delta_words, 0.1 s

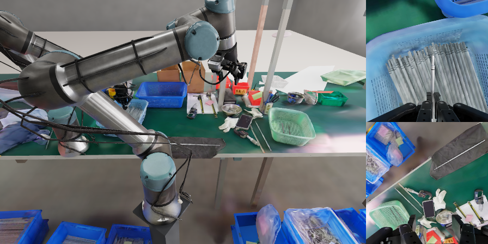R 178 292 730, 27 88 40, -82 -1 57, 60. L -377 627 1104, 0 100 0, 95 0 -30, 5. Camera 706, 0 56 83, 100 0 0

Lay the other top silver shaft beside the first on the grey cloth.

R right 0 L right 41 up 59 near 27 tipaway 0 close 5
